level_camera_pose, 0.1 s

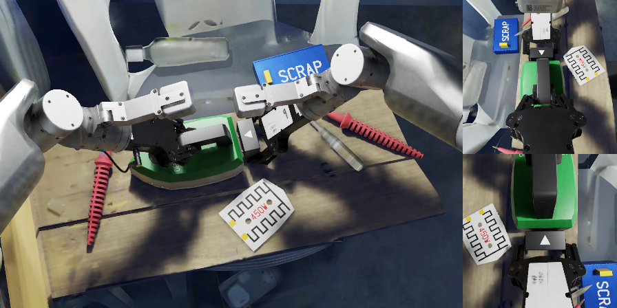R 34 1038 383, -62 77 -16, -24 0 97, 56. L -67 967 357, 68 71 17, 24 0 -97, 22. Camera 1119, 0 95 33, 100 0 0
R509760346438577484476500597056 L483742339568571517524500403022

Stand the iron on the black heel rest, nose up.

R507760345438576484475500597015 L483742339568571517524500403000
